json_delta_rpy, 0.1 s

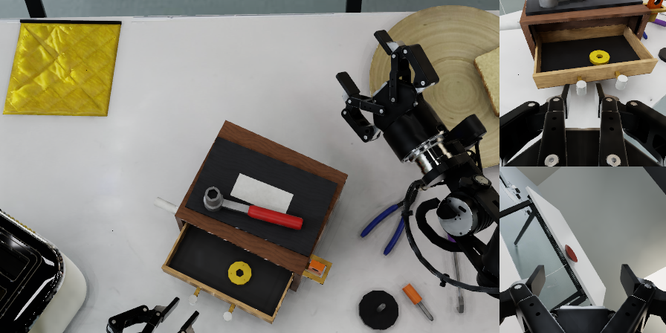R 589 -161 246, 88 48 1, 26 -50 83, 87. L 262 96 101, 70 -54 -47, -61 -79 0, 31. Camera 101 5 1175, 33 -1 -94, -3 -100 0

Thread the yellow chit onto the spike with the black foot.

{"left": {"position": {"x": 6.5, "y": -7.8, "z": 10.9}, "rotation": {"roll": 1.3, "pitch": 1.4, "yaw": -3.5}, "grip": 0.54}}
